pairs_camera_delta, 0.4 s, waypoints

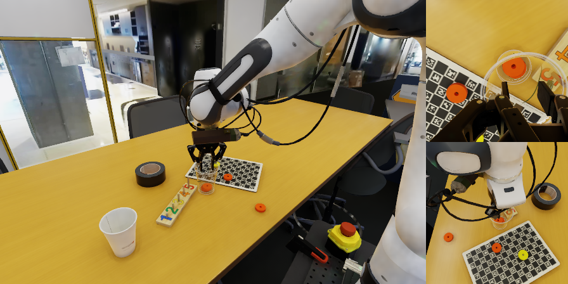R -23 92 788, -3 90 43, -98 7 -21, 39. Camera 527, 2 -90 -43

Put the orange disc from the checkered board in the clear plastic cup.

position x=+27 y=-74 z=-10 rotation rx=-0.1 ry=+0.2 rz=-0.2 grip=+16
